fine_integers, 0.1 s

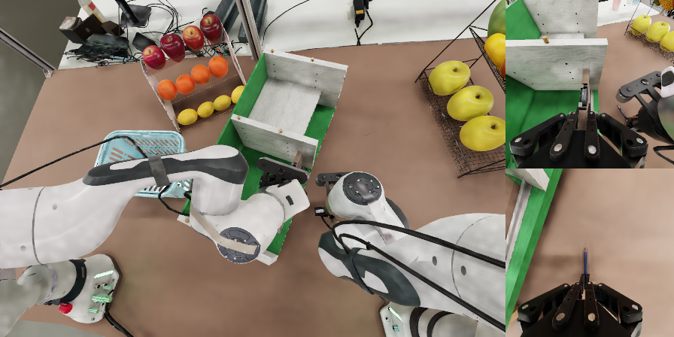R 271 -311 32, -1 1 -100, 10 -99 -1, 6. L 344 -168 178, 56 -19 -81, -33 -94 0, 16. Camera 156 -193 845, 31 19 -93, 9 -98 -17
27146,-31062,3181,-31276,-1610,224,601,34443,-16814,17789,28544,-4865,9311,1609

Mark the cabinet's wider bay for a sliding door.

28758,-30410,1578,-31425,-1624,-37,38,34389,-16718,17490,28574,-4860,9296,30
